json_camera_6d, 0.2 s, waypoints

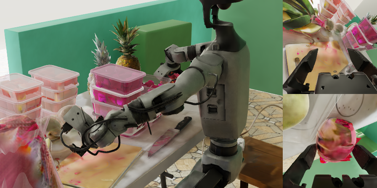R 137 -57 1777, 6 67 74, -64 -54 55, 81. L -162 117 1142, -40 9 91, 64 -68 35, 81. Camera 640, 0 -93 -36
{"right": {"position": [0.137, -0.057, 1.777], "rotation": [-0.770, 0.502, -0.394, -0.636, -0.544, 0.547], "gripper": 0.081}, "left": {"position": [-0.162, 0.117, 1.142], "rotation": [-0.653, -0.726, -0.214, 0.643, -0.682, 0.348], "gripper": 0.081}}

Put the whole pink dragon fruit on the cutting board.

{"right": {"position": [0.137, -0.058, 1.777], "rotation": [-0.770, 0.503, -0.393, -0.635, -0.545, 0.547], "gripper": 0.076}, "left": {"position": [-0.162, 0.116, 1.139], "rotation": [-0.648, -0.731, -0.216, 0.644, -0.676, 0.357], "gripper": 0.082}}
